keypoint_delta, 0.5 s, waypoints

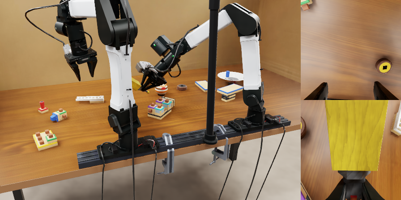R -31 405 1059, -69 73 -1, -40 -36 84, 16. L -246 316 950, 7 99 11, 84 -12 53, 48. Camera 517, 0 40 92, 100 1 0

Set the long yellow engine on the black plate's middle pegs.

R502474482518512517541534496 L501505500502501500496501493
